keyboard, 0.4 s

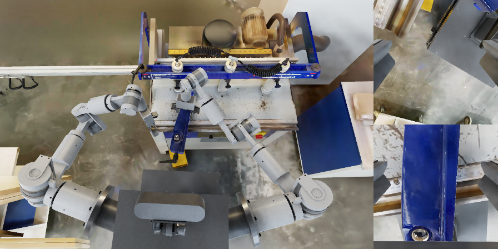R 11 1196 456, 0 100 4, 99 0 -17, 74. L -161 1136 344, 8 99 -14, 51 -16 -84, 74. Camera 1279, 1 95 31, 100 -2 0

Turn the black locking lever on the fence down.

R> a3 r1 L> x1
